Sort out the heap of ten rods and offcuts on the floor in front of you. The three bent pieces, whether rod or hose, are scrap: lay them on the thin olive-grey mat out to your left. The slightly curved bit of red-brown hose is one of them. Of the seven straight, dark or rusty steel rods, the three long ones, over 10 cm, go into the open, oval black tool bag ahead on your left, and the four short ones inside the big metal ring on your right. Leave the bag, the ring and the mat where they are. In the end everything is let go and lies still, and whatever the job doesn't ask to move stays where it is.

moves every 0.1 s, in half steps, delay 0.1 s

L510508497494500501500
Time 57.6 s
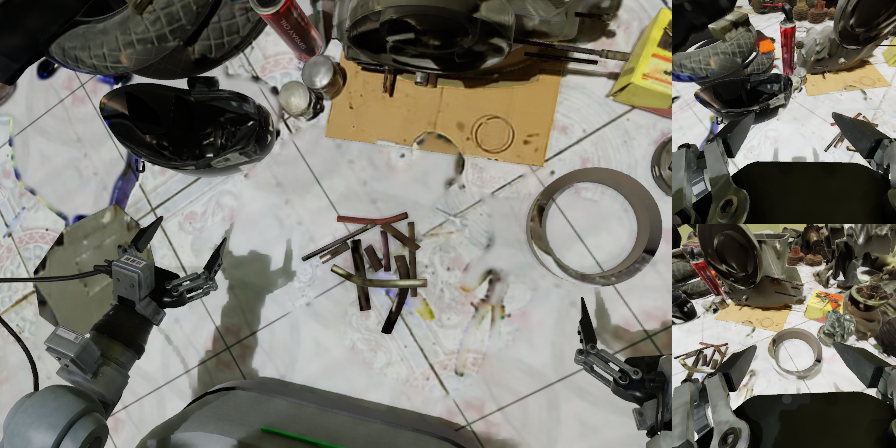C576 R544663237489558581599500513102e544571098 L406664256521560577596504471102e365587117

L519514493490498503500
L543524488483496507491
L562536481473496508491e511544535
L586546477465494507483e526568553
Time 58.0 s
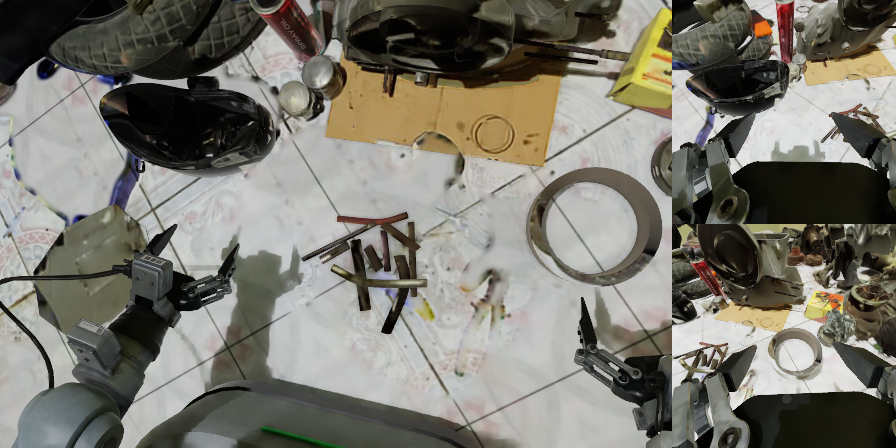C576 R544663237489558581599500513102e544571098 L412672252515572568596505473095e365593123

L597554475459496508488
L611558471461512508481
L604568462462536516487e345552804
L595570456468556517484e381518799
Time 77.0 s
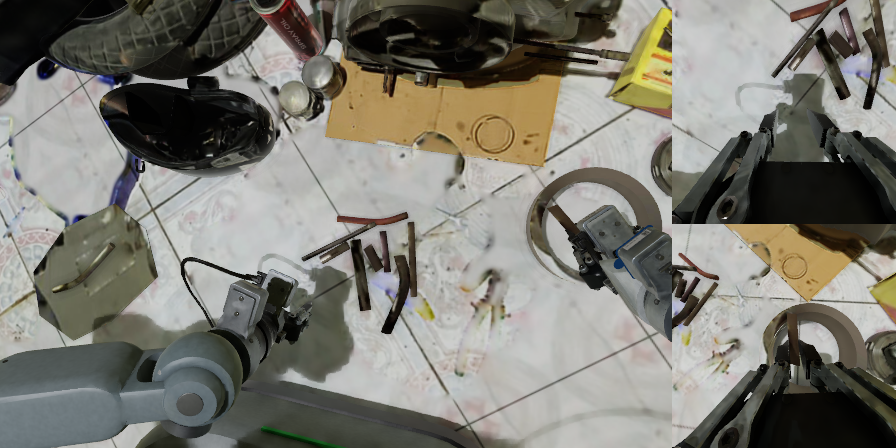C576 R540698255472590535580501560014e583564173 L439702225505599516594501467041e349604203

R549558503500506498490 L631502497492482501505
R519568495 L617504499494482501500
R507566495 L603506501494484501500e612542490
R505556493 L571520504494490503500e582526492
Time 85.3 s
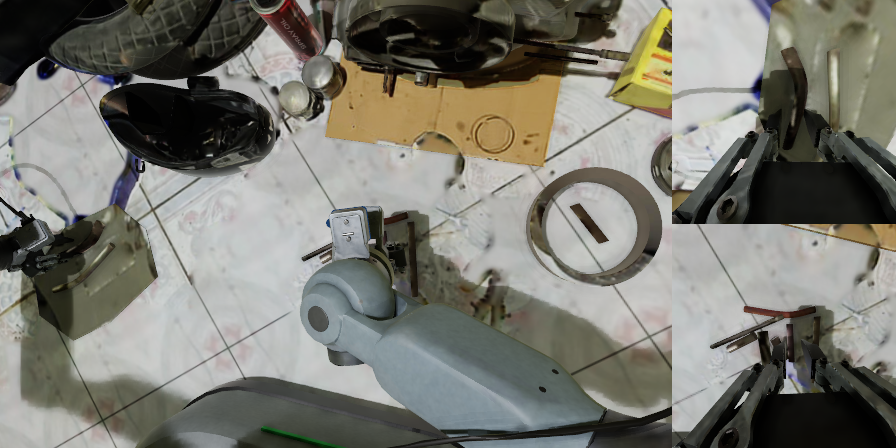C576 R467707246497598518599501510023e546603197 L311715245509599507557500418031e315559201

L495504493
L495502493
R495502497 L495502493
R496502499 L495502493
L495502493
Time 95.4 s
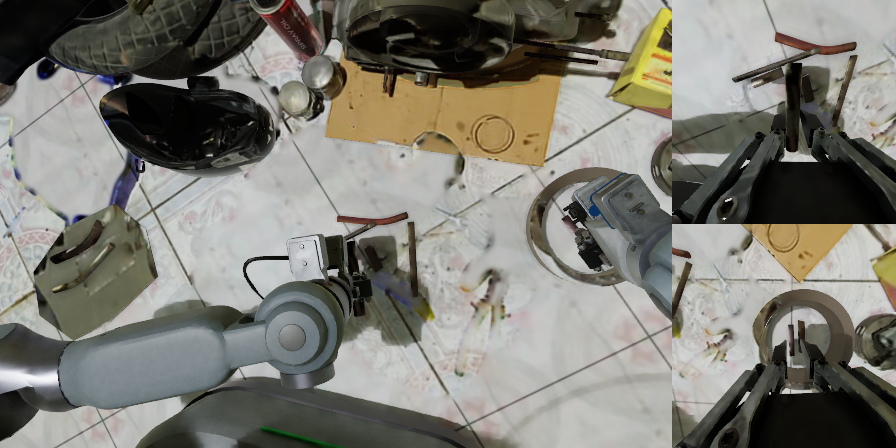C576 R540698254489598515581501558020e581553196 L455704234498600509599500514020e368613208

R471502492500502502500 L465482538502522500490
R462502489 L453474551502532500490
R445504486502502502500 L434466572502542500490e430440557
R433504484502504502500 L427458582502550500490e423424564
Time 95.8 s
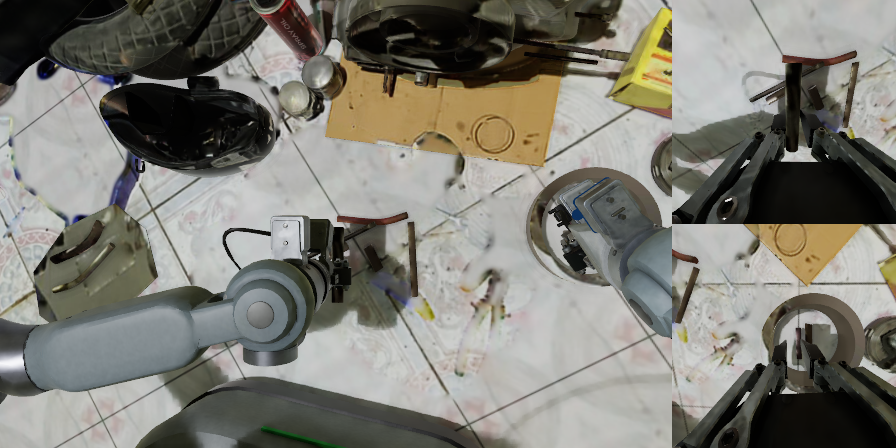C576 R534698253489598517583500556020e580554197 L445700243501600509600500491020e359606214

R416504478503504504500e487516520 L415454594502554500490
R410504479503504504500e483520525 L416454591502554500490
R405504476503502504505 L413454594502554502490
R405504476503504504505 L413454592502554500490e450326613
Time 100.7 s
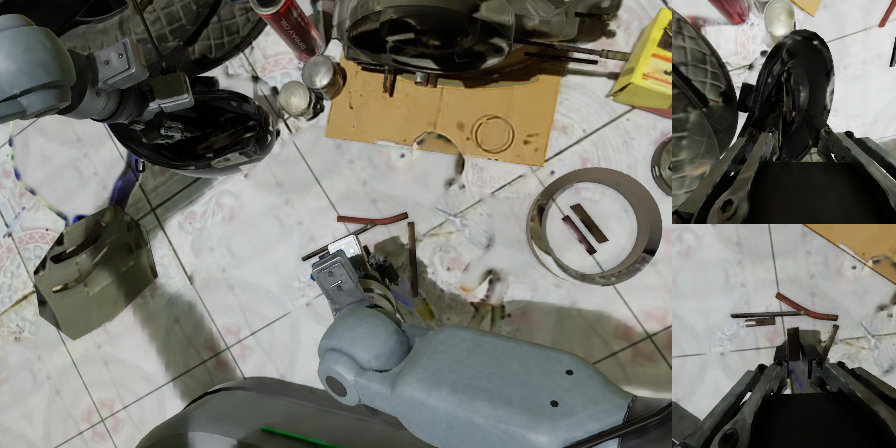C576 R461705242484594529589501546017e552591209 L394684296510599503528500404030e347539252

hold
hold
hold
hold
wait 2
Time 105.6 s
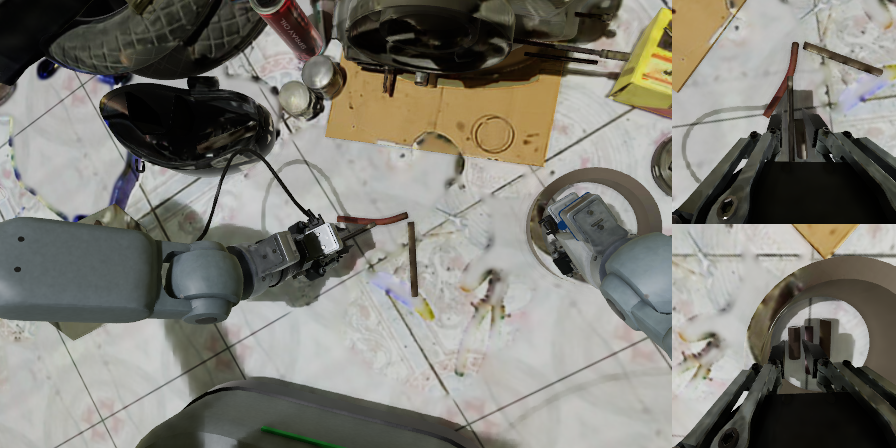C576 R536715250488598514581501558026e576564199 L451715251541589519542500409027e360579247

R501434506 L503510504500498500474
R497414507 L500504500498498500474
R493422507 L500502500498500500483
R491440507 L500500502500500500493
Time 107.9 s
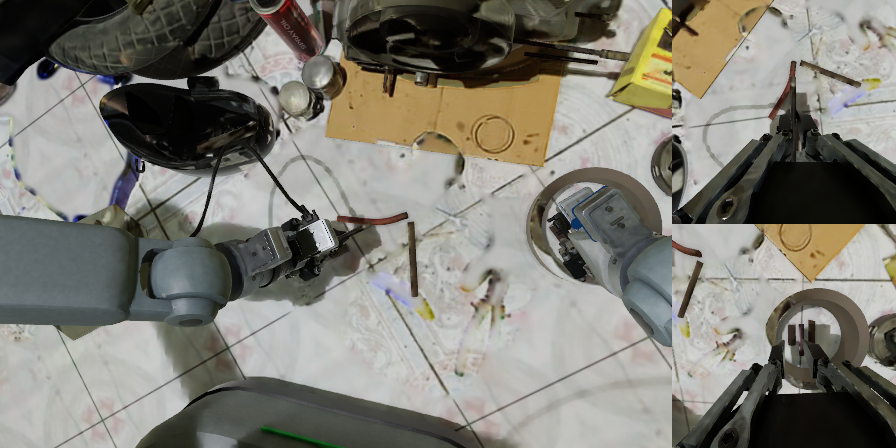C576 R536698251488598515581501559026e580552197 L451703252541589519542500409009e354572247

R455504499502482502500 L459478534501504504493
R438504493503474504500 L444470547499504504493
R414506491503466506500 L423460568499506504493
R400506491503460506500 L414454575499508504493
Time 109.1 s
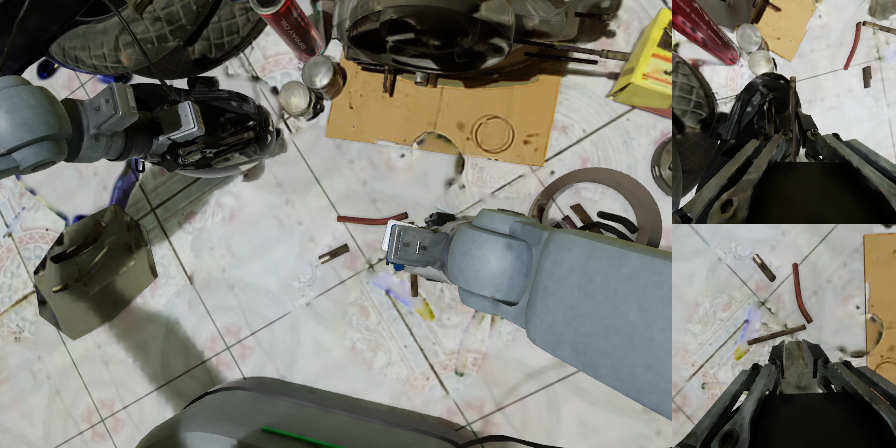C576 R475701248466594502508501600026e557561226 L403685292533594510530500404009e336548242

R397510499501456508505e433532540 L453560539
R399510499499460506505 L474584518
R413514499499466506500 L491592497
R427518501499470504500 L491586497
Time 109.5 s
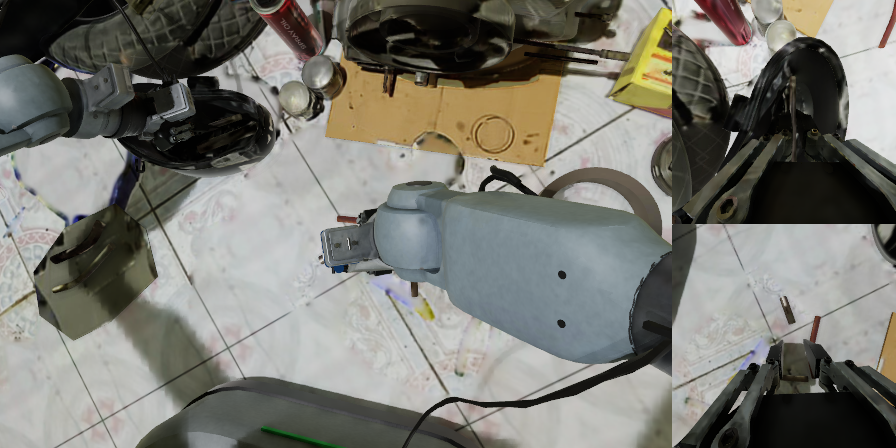C576 R453702247461592491478501598030e543566235 L398698297532594510529500404009e341555244

R457530498500482500500 L492568499
R467532499500490500500e471540496 L493554497
R488530498e490538485 L494534499e509532495
R492522499 L498524498e505526493
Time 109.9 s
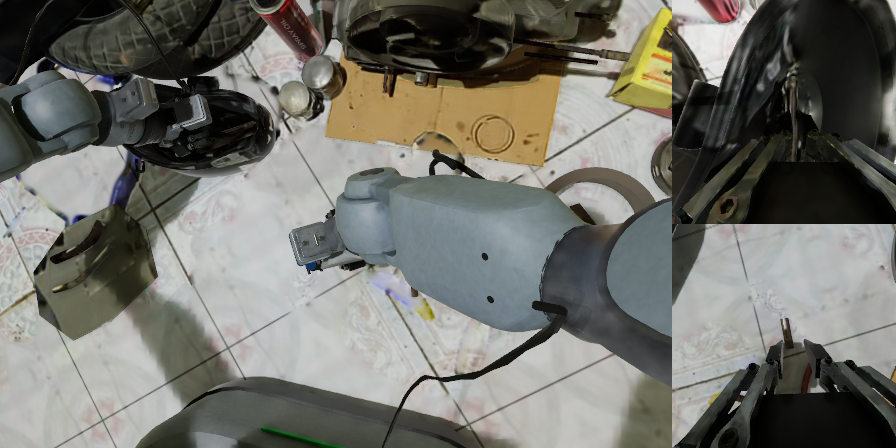C576 R446708246462591487469501595030e535571237 L397708297532594510529501404009e345562246

R498510500 L498512498
R502504500 L498506498
L502504498
L502504498
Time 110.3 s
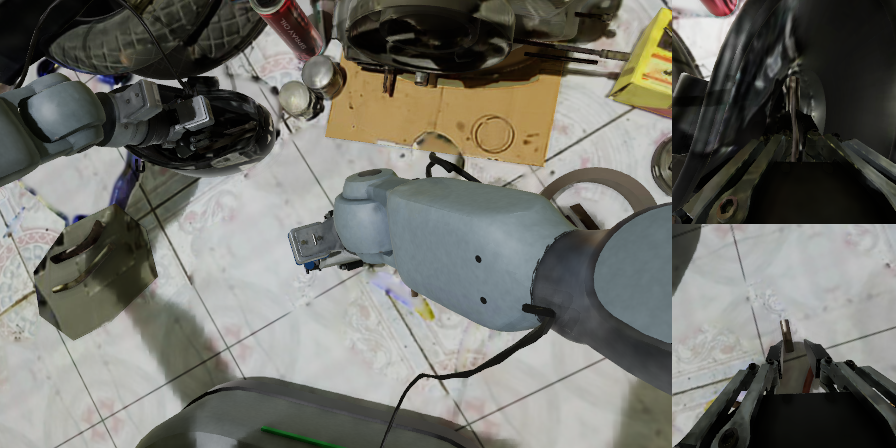C576 R445709246462591487470501595030e534573236 L397710298531594510530501405009e346564245

L501504496
L499504496
L499504496
L499504496
L501504496
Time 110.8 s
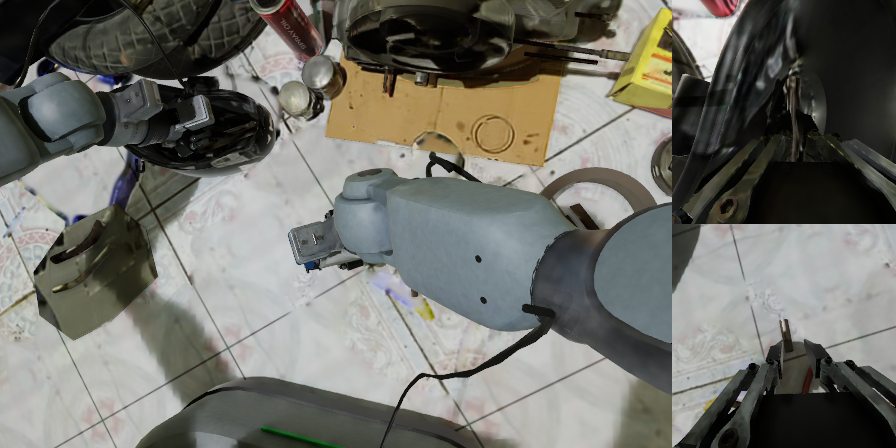C576 R446709246462592487470501595030e533573237 L397710298532594511530501404009e346564245

L501504496
L499502494
L499502494
L499504496
R499508494502488498500 L499504496498502500514
R496516486501476496500 L499502496498502500512
R490526485502478498500 L499502496500500500510
R489532494502486498500e476532491
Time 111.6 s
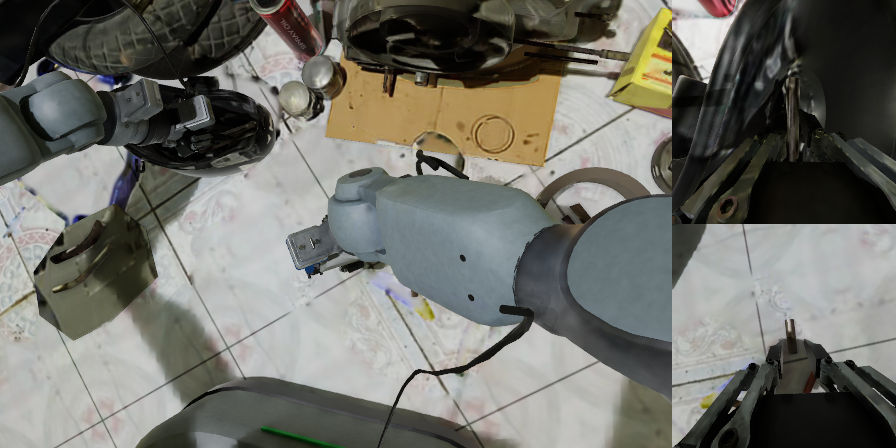C576 R444711244465592483459501591030e530575237 L397710298532594510529500404019e346564245

R495532493e489538483 L499488496
R487524494 L499474496
R490512499500502502470 L500438502
R494504501500500502470 L501410504
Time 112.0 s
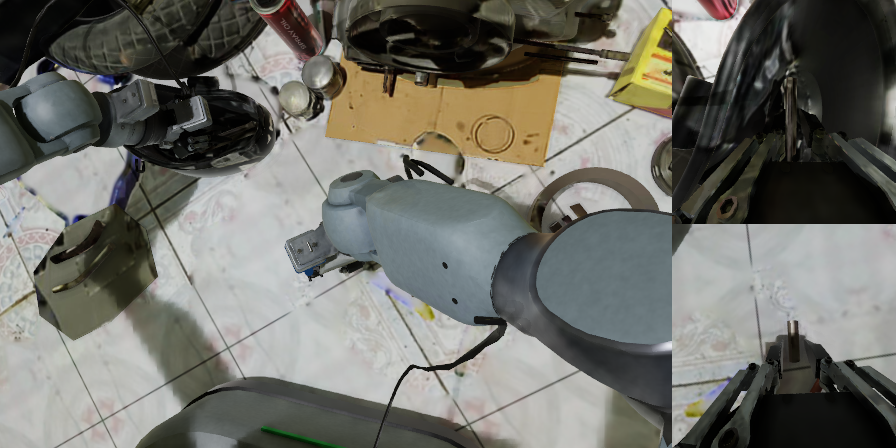C576 R444716243466593482457501590021e528579235 L396705297531595510530500404019e342560244

R498500500500500500480 L505398503
R498500502500500500487e508512489 L508402501
R500490502500500500487e516510487 L510428497e466470475
R498482500500502500487 L506450499e474484478
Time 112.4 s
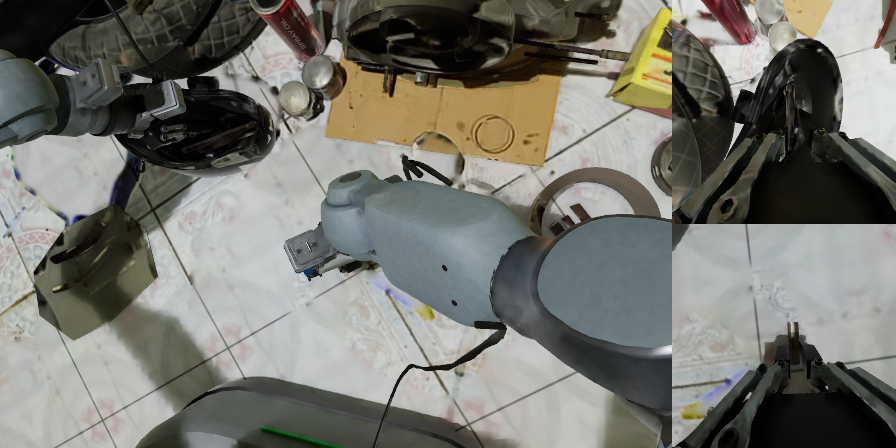C576 R444716243467593483456501590015e529580235 L396687297531595510529501404019e335551240

R496464499 L508476497
R491448497 L504490499
R494444499 L502496502
R494448499e530486496
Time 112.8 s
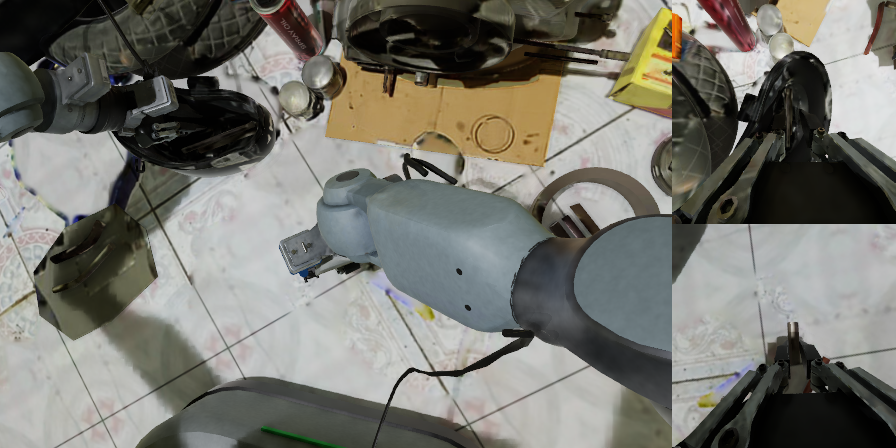C576 R444708243467593483457501590015e533578234 L397684297532594510529500404019e333549238

R493468497e521498491
R491486497
R493498495
R497498496
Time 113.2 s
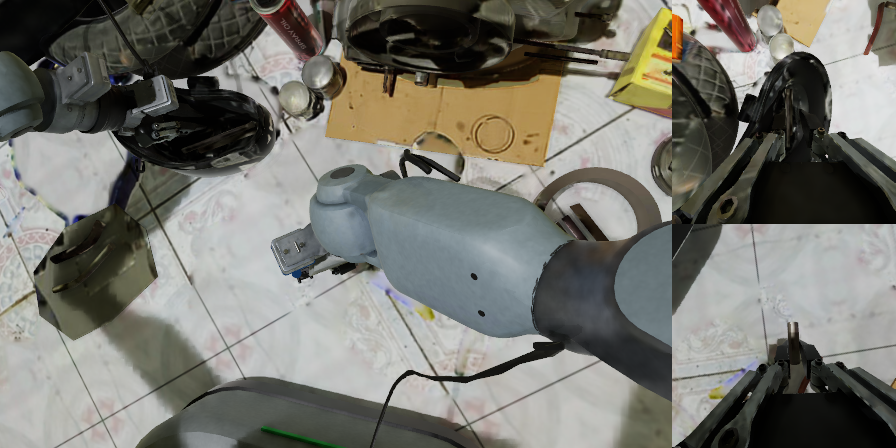C576 R444705243467593483457501590015e536576234 L397684297532594510529500404019e333549238

R498498498
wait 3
R510494502500504500490 L505500495
R523492503500508500490 L511500492500502500500
R554484510502520498490 L522500485500504498500
R575476513502528498490 L529500479
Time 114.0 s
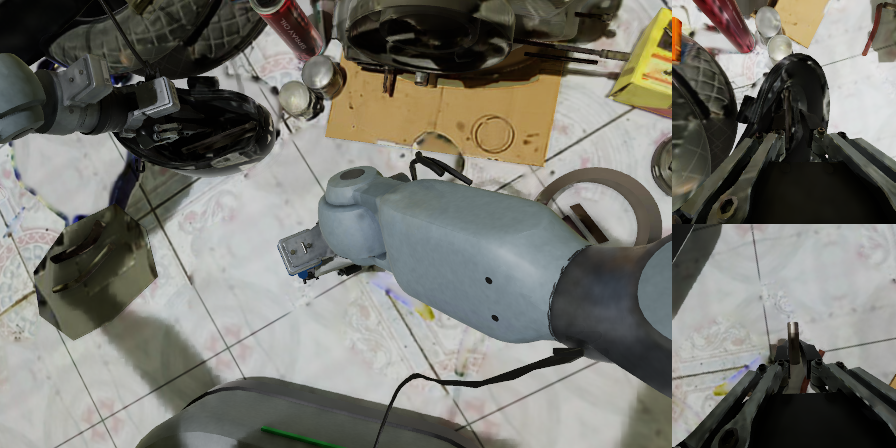C576 R449703244466593486463501593015e542575230 L398684296532594510528500404019e333549238

R601474513501538496490 L544500469500506498500
R612476516501544496490e600482426 L557502461499508496500
R621482514501546494490e597484415 L566504452499510494505
R623488514499548494490 L569506447499510494505
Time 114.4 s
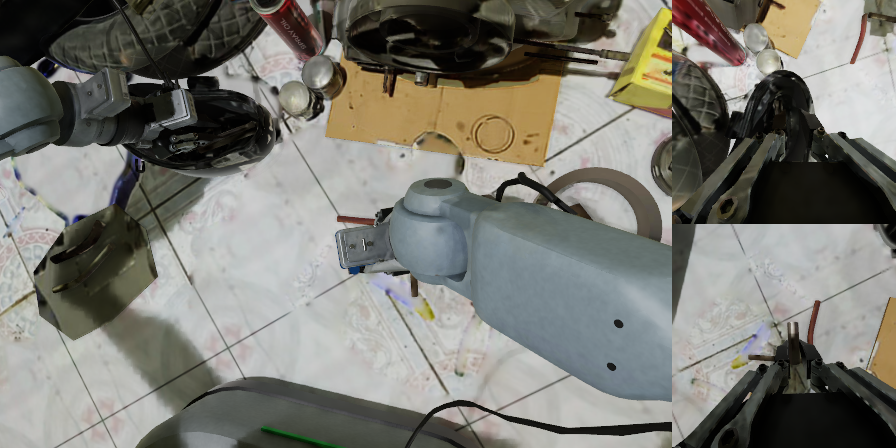C576 R476699248468595498497501600015e561570217 L410683289535593509523500403022e334551239

R625492514499548494490 L574512442499510494506
R630494519501548494490 L578516442499510494500e513532504
R630494519499548494490 L576524440499508496505e517538504
R630494519499548494490 L574530442499508496500
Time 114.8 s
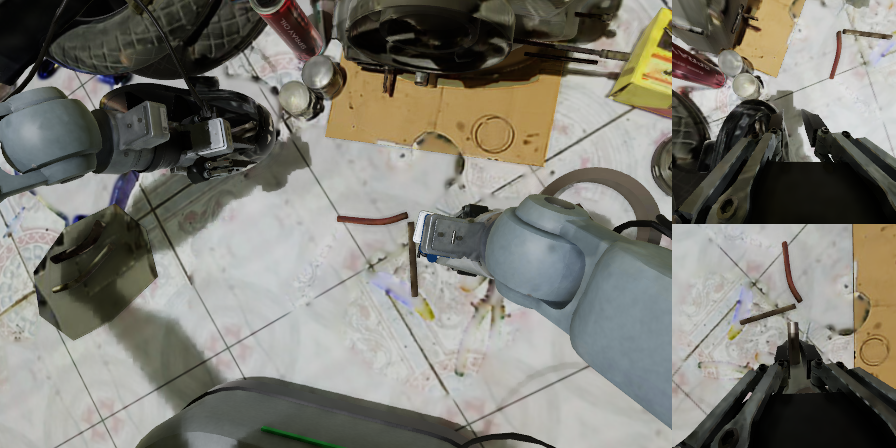C576 R500698251473596506527501596015e573566203 L422686281538592508518501402026e337555241

R632496521499548494490 L572536443499510494500
R636498520497548492490 L569540445499510494500
R636496520497548492490 L565542446499508496505
R635496522497548494490 L565542448499508496505
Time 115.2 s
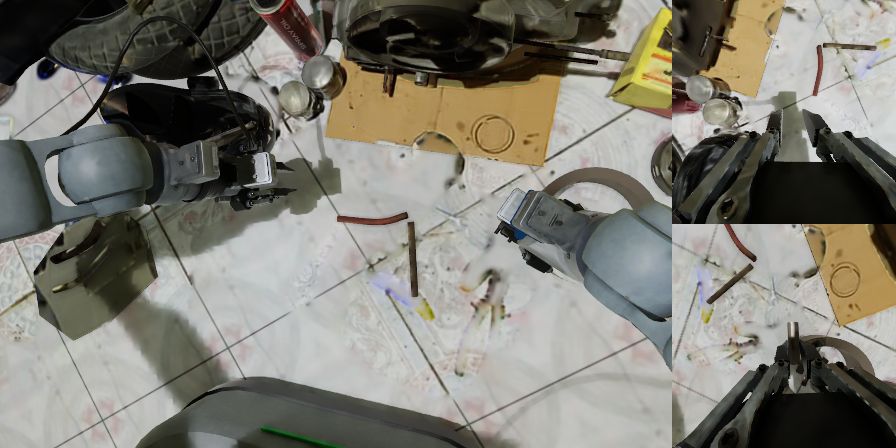C576 R526697255480597513558501582015e579562192 L437693271541591506512501401029e343562243

R628498519497544494490 L561540450499508496505
R620500519497542494490 L558538455499508496500
R589524515497532496490 L553538460497506496500e532546499
R568548510497522496490 L547538465497504496500e530546496
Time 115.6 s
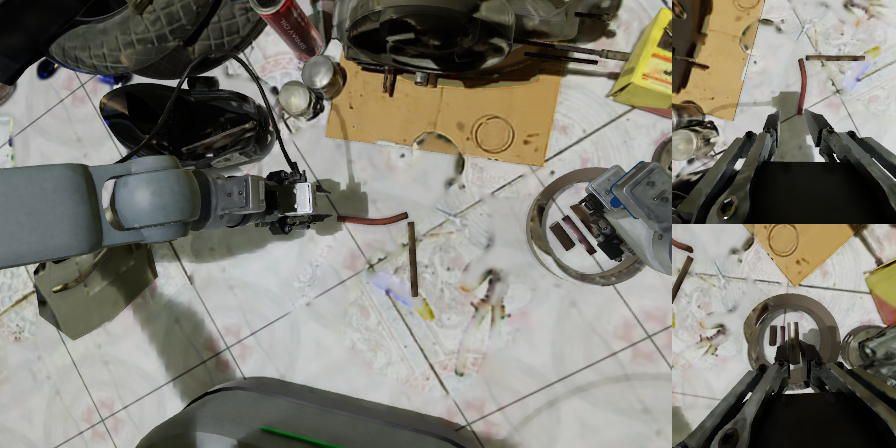C576 R549698259487598515578501562015e581561188 L449700262544590503506501400034e350570245

R533566503498510498490 L535536475
R515568504 L528534484500502500500
R504560499 L521528491
R503550495 L515524494
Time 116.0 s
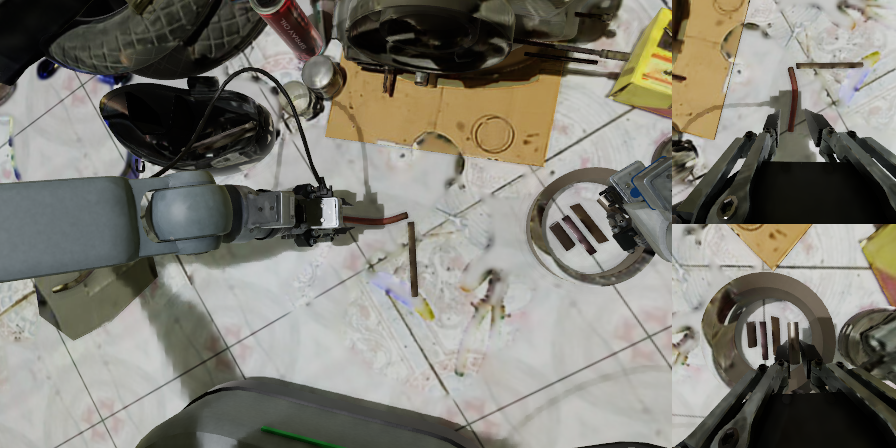C576 R552710259488598515581501559015e578566191 L455706259545589502505500400034e355576245

R506534497 L507520495
R502524498 L506516497
R502512500 L504510497
R500504498 L502506498
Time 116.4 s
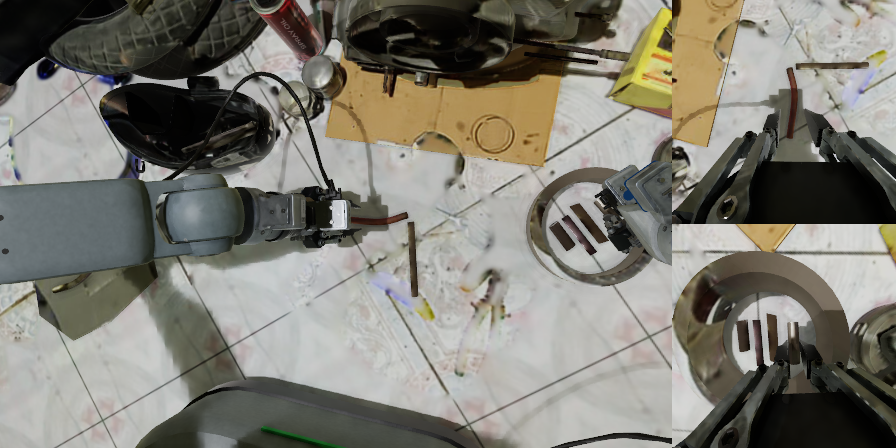C576 R553715259488598515581501559015e576570192 L456708259545589502505500400034e357578246

L501504496
L501502496
L501502496
L501502496
L501502496
L501502496
L501502496
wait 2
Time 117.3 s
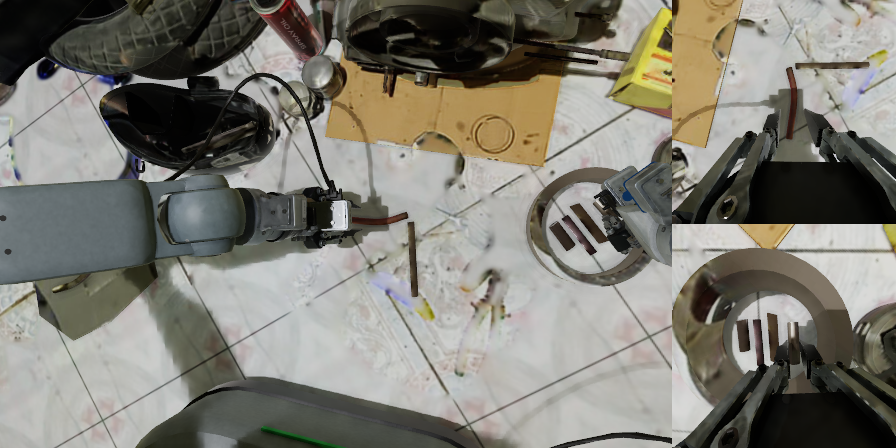C576 R553715259488598515581501559015e576570193 L456709258545589502505500400034e358579245

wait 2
R500500500500502500514 L504514499
R500500500500502500510 L508530501
R500500500500500498508 L510534501
L509530503
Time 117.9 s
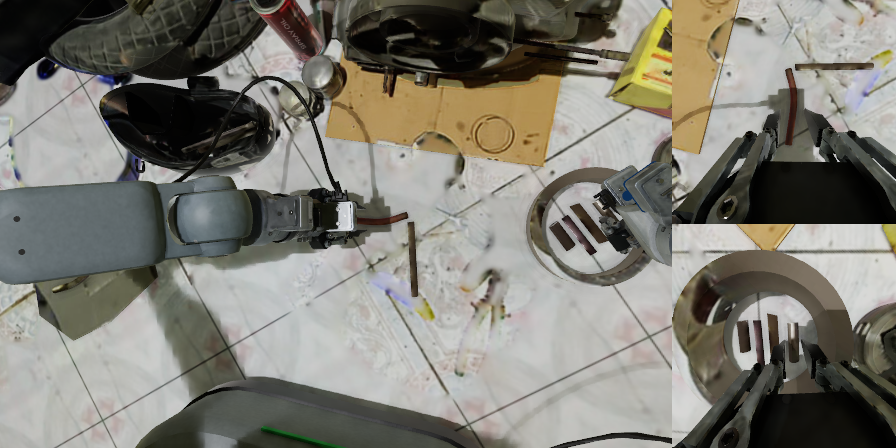C576 R553715259488598515581501558024e576570192 L458713258545589502505500400034e360581245

R500484502 L506522501
R500468502 L504518501
R501438504 L500510502500502500467
R499418504 L500504502500502500467
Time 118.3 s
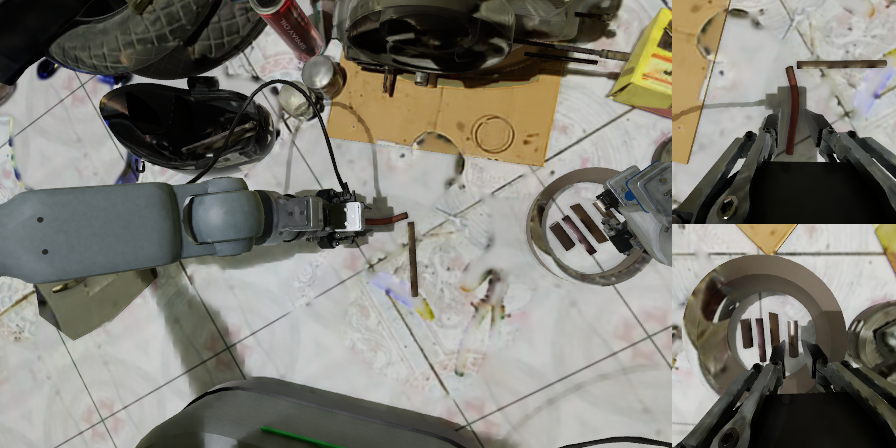C576 R553710258489598514582501558024e578566190 L460716258545589502504500400024e363583245

R495424507 L498502500500500500477
R493444507 L498502500500500500484
R492472503e507474503 L498492500500500500484
R499490504e501482510 L498484500500500500484
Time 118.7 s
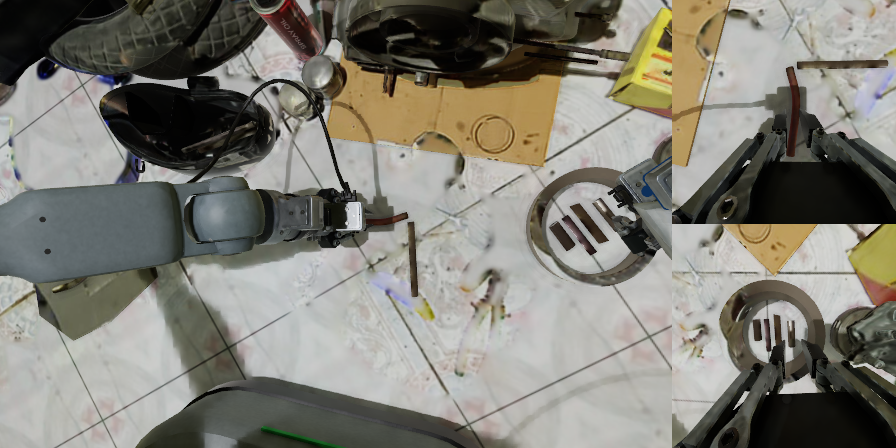C576 R553698259489598515582501558024e582560187 L460716258545589502504500400018e363583245

L498464502
L499450504
L503444506
L505448503e473480498
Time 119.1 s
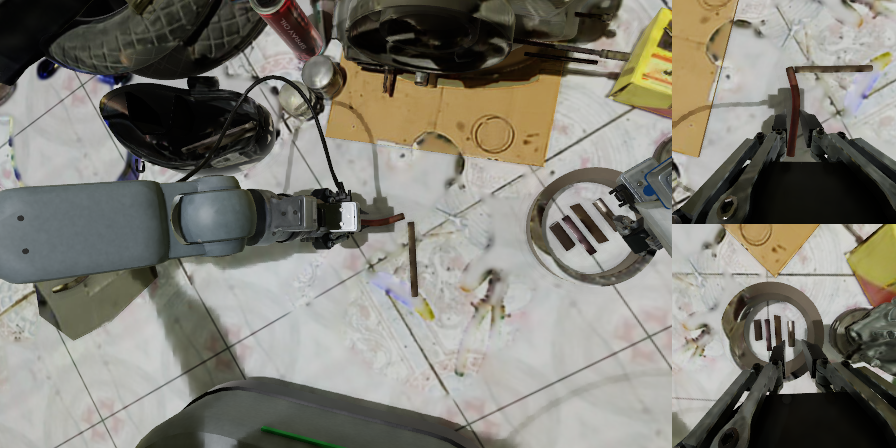C576 R553698259489598514581501558024e582558188 L459707258545589502504500400018e359580246

L503468504e483492496
Re499490508 L502486502
Re499490508
hold
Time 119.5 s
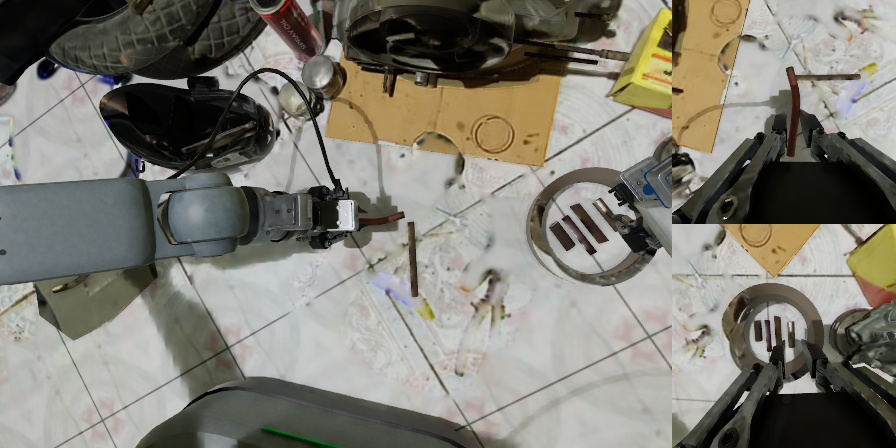C576 R553698259489598515581501558024e582557189 L460704258546589502504500400018e357578245

hold
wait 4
L488496498
L475492496500496500490
L448486488500494500490
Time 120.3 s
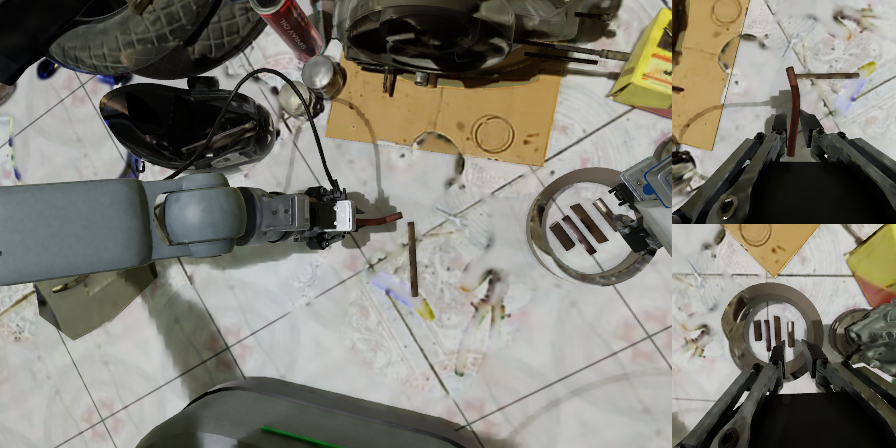C576 R553698259489598514581501558024e582557189 L456703258545589503506500400018e352576243

L430482478500492500490
L404480468500490500490
L393480461498488500490
L380488457498486500490
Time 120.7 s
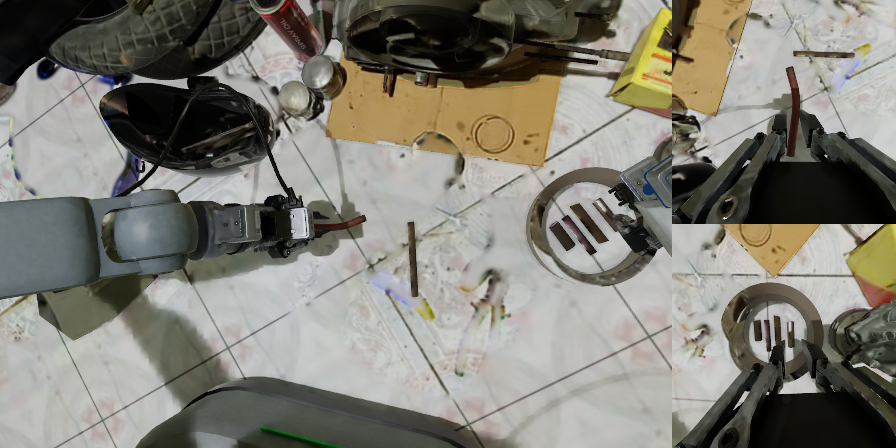C576 R553698259489598514581501558024e582557189 L438700254544589506513501401018e340570236

L380494455498486498490e415466420
L373502450498486500490e423466414
L374504454498484500490
L378502457498486500490
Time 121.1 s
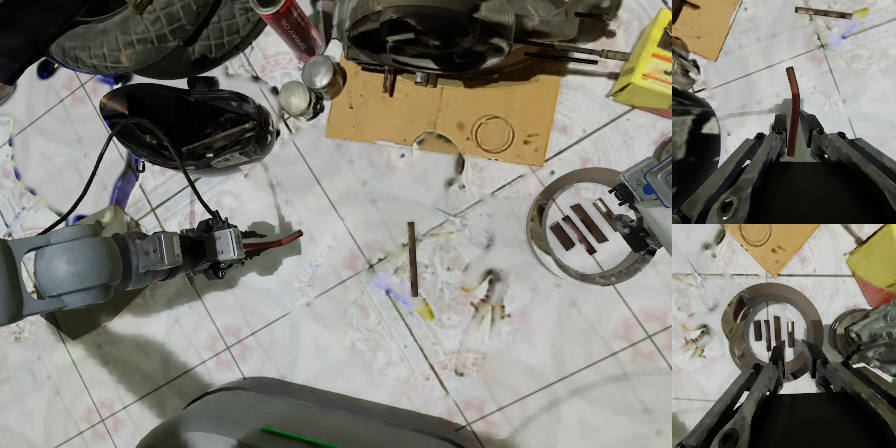C576 R553698259489598514581501558024e582557189 L413699247544589511523501403018e325562221

L372504458498486500490
L372504456498486500490
L368506455498484502490e463458431
L366506457498484502490e470460436
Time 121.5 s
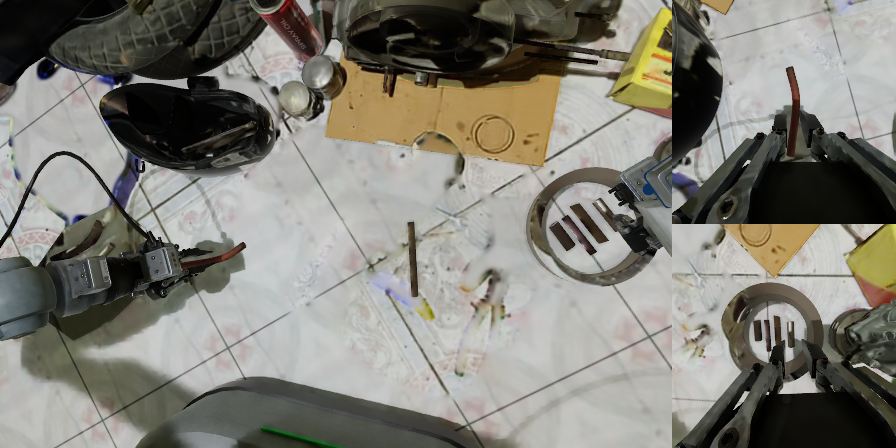C576 R553698259489598514581501558024e582557189 L388698240543589516533501406018e316552209

L367506459498484502490
L367504461498486502490
L367506459498486502490
L362508458498484502490
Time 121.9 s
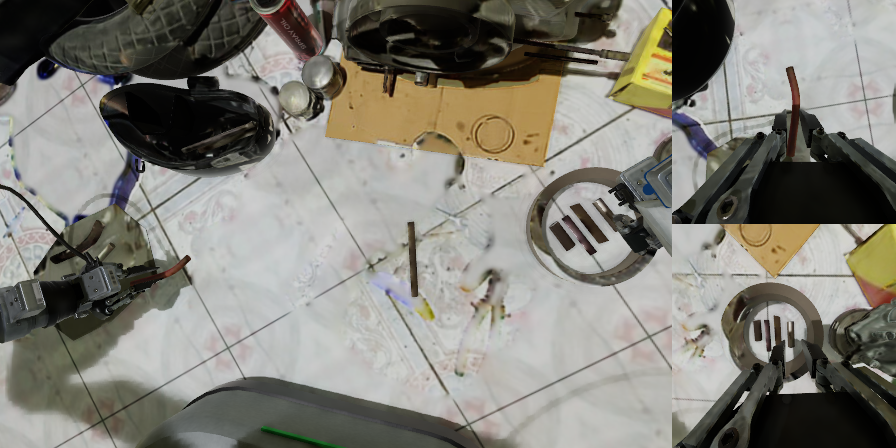C576 R553698259489598514581501558024e582557189 L363698233542589520542501409018e312545200

L360508456498484502490
L360514456498486502490
L362520458496486503490
L375528460497488505490
